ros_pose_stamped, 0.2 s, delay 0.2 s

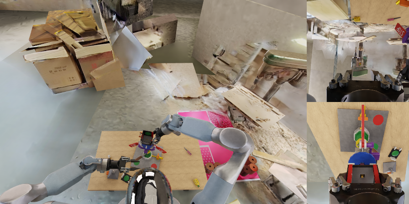R 495 -15 669, 10 48 -87, -98 20 -1, 76. L 305 71 681, 3 -99 -15, 100 4 -3, 42. Camera -59 1 1676, 68 -3 -74, -1 -100 2
right_pose: {position: {x: 0.4949, y: -0.0146, z: 0.6691}, orientation: {x: -0.613, y: 0.747, z: 0.160, w: 0.200}}
right_gripper: {position: 0.0758}
left_pose: {position: {x: 0.3048, y: 0.0712, z: 0.6810}, orientation: {x: 0.519, y: 0.555, z: -0.459, w: 0.460}}
left_gripper: {position: 0.0421}

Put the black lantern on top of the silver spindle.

right_pose: {position: {x: 0.4941, y: -0.0150, z: 0.6561}, orientation: {x: -0.613, y: 0.748, z: 0.159, w: 0.199}}
right_gripper: {position: 0.0574}
left_pose: {position: {x: 0.3049, y: 0.0714, z: 0.6809}, orientation: {x: 0.519, y: 0.555, z: -0.459, w: 0.460}}
left_gripper: {position: 0.0424}
